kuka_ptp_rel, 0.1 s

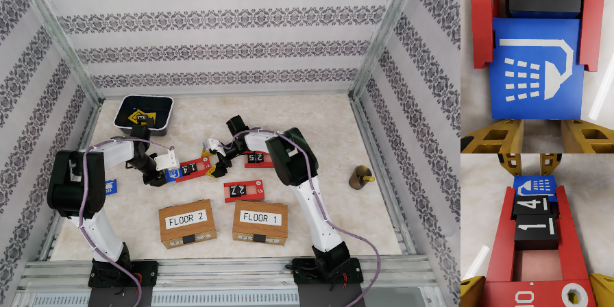R joints 29 141 97 -20 -62 -61, 377 69 15, -24 87 -43, 96 27 0, 70. L joints -6 104 61 -39 17 66, 327 226 13, 9 -28 -95, -95 -30 0, 24. Camera -167 -41 893, 56 2 -83, -1 -100 -3

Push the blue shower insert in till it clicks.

R: PTP_REL {A1 -0.18, A2 -0.12, A3 -0.05, A4 0.20, A5 -0.02, A6 0.18}
R: GRIP(58.8)
L: PTP_REL {A1 1.02, A2 -1.20, A3 -0.44, A4 -1.62, A5 -1.27, A6 0.87}
L: GRIP(24.0)
